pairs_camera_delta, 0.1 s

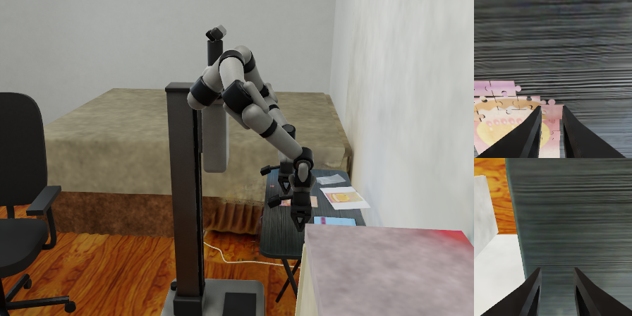R 212 231 1528, 1 94 34, 11 -34 93, 28. L 209 141 1939, 1 94 34, 14 -33 93, 18. Base. Camera 822, 0 -94 -34

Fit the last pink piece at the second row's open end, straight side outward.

R: rotation rx=+0.1 ry=-0.1 rz=+0.0 grip=-1 | L: position x=+0 y=+0 z=+0 rotation rx=+0.1 ry=+0.0 rz=+0.0 grip=-13 | base forward=+0 left=+0 turn_left=+0.0
